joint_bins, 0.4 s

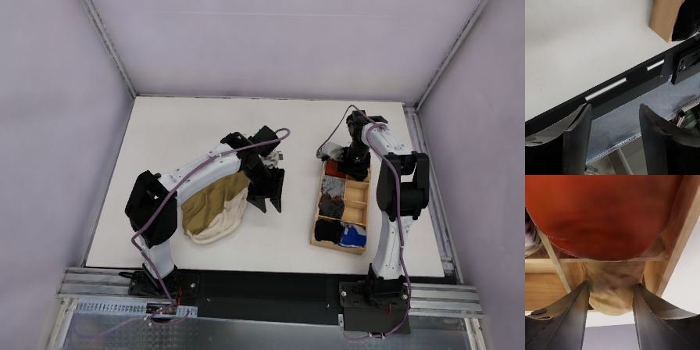R joints 6 121 94 -63 0 -73, 390 -296 47, -1 -1 -100, 98 -18 0, 36. L joints -42 104 88 -60 23 -36, 213 -2 145, -8 -43 -90, -13 -89 44, 40. Camera -168 7 973, 50 3 -87, 5 -100 0

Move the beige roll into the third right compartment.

128 121 162 76 129 128 74 128 128 128 128 128 128 118
